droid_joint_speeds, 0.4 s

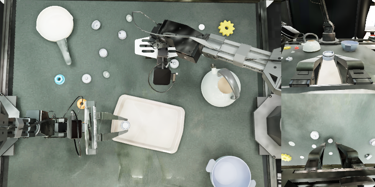R joints -28 29 -2 -1 63 -118, 231 -65 29, 0 0 -100, 0 100 0, 31. L joints -2 27 59 -1 -90 1, 1 42 96, 1 -100 8, -100 -1 0, 24. Camera 7 17 856, 11 -3 -99, 0 -100 3

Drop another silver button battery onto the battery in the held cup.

[0.00, 0.04, 0.02, 0.00, -0.06, 0.01, 0.36, 0.00, 0.00, 0.00, 0.00, 0.00, 0.00, 0.70]
